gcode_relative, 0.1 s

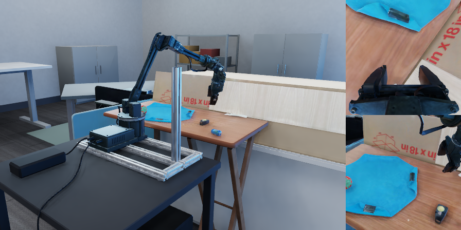R 412 -86 78, 29 32 -90, 69 58 43, 50. Camera -671 -693 337, 77 58 -26, 61 -80 1

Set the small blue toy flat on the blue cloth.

G91 G1 X-11.7 Y-7.1 Z0.5 A-0.3 B1.0 C-2.2 S50.2
